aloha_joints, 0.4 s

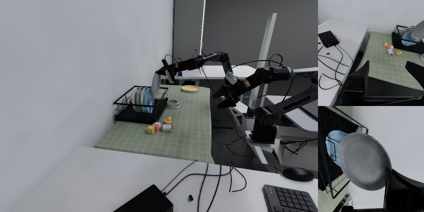R joints 44 127 -113 -77 54 -16, 541 -37 316, 93 -22 -30, 35 21 91, 4. L joints 4 33 -24 -4 29 -5, 220 297 264, 82 -1 -57, 5 -100 8, 99. Camera 404 1121 576, 10 -92 -39, -99 -11 0
[0.067, 0.582, -0.423, -0.063, 0.509, -0.096, 0.99, 0.769, 2.220, -1.979, -1.345, 0.948, -0.281, 0.04]

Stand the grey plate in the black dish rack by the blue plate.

[0.065, 0.582, -0.423, -0.063, 0.510, -0.099, 1.00, 0.769, 2.182, -1.844, -1.446, 0.937, -0.119, 0.00]
